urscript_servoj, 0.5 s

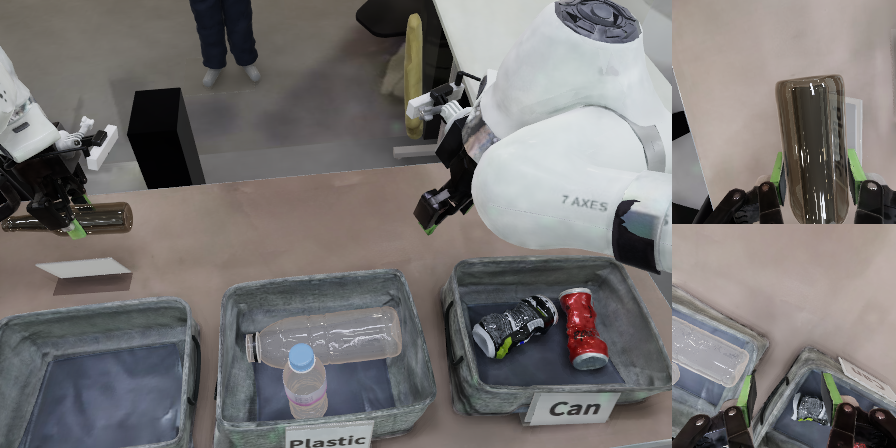R joints 18 -17 4 -133 3 133 -4, 485 -203 221, 27 13 -95, 45 -89 0, 63. L joints -20 25 23 -90 -21 107 103, 645 342 119, -10 -18 -98, -99 7 9, 53. Camera 35 13 748, 65 -9 -75, -14 -99 0
servoj([0.3192, -0.3030, 0.0703, -2.3222, 0.0610, 2.3200, -0.0632]) # right
rq_move(71) # right
servoj([-0.3542, 0.4431, 0.4006, -1.5774, -0.3645, 1.8640, 1.8021]) # left
rq_move(101) # left

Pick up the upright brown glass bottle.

servoj([0.2619, -0.2327, -0.0114, -2.2463, 0.0607, 2.3146, -0.1388]) # right
servoj([-0.3609, 0.4272, 0.4038, -1.5885, -0.3543, 1.8632, 1.7939]) # left
rq_move(220) # left
